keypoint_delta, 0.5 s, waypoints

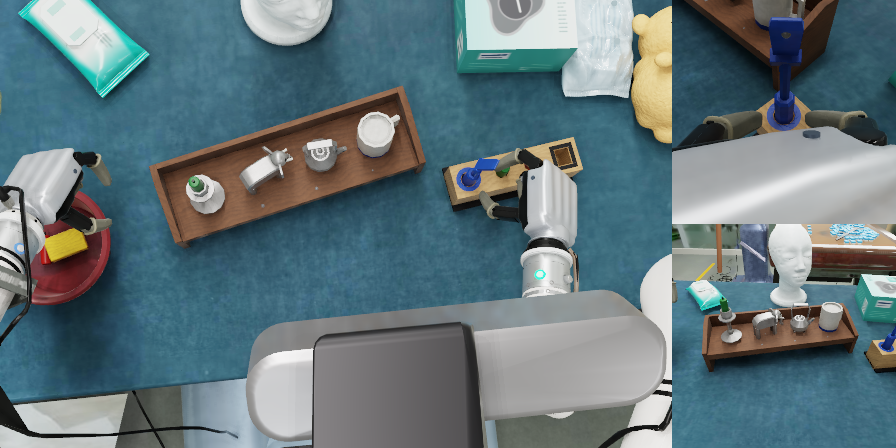R 217 1007 217, -69 62 37, 47 -1 88, 33, tips -6 71 131, -6 128 138, -13 89 82, -31 89 77, -50 95 73. L -302 949 178, 48 87 -11, -8 17 98, 47, tips -6 59 131, -5 128 138, 6 83 82, 24 84 76, 43 90 74. Camera 1111, 0 99 15, 100 0 0

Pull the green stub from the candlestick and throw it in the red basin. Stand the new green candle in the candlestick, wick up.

R511482519515524460503521478i500499500 L568476515515492498492507505i500501500r500500500l500500500
